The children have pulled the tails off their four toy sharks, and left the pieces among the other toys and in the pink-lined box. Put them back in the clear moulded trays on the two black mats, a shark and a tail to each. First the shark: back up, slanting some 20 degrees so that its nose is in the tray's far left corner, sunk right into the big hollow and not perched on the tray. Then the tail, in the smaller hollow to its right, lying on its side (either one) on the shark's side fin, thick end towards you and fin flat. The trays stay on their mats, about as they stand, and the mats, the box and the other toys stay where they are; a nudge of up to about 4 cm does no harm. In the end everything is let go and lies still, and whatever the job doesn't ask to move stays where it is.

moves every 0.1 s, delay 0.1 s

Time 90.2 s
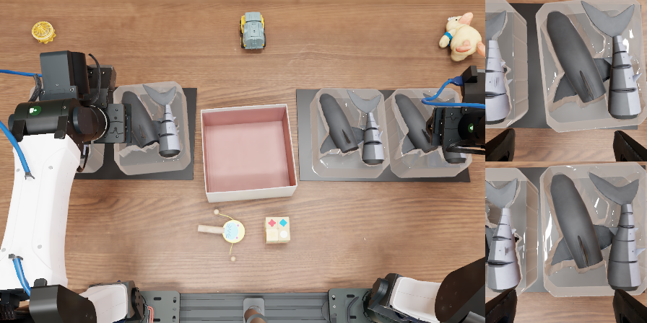C572 R598681325499592539600501500063 L439680326501592539600499500066

done
